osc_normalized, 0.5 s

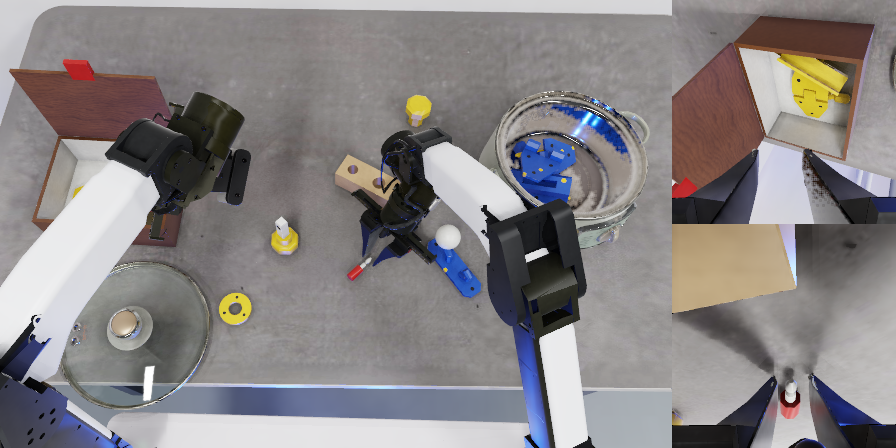R 334 -61 15, -37 38 -85, -70 -71 -1, 19. L 372 245 227, 45 45 -77, -89 18 -42, 27. Camera 2 1 882, 41 0 -91, 1 -100 1

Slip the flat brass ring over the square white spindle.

[-0.004, 0.005, 0.002, 0.000, 0.002, 0.009, 0.55, 0.000, 0.000, 0.000, 0.000, 0.000, 0.000, 0.39]
